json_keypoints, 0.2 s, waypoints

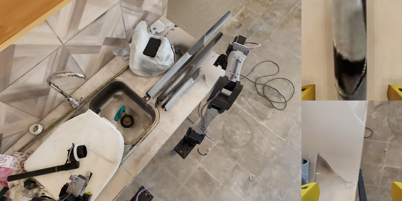R 119 -649 148, 2 -23 -97, -99 -13 1, 65. L 235 315 156, 7 -33 -94, -94 -33 4, 63. Camera 69 30 1071, 23 -25 -94, -74 -67 0
{"right": {"points": [115.7, -621.7, 264.9, 161.0, -643.2, 147.8, 76.3, -654.7, 148.3]}, "left": {"points": [226.2, 354.6, 268.6, 195.9, 300.5, 157.7, 274.4, 328.5, 153.9]}}

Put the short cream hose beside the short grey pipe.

{"right": {"points": [115.9, -621.3, 264.8, 161.5, -643.1, 147.7, 75.9, -654.5, 148.4]}, "left": {"points": [223.7, 351.9, 274.3, 197.4, 299.3, 162.1, 273.9, 327.2, 160.6]}}
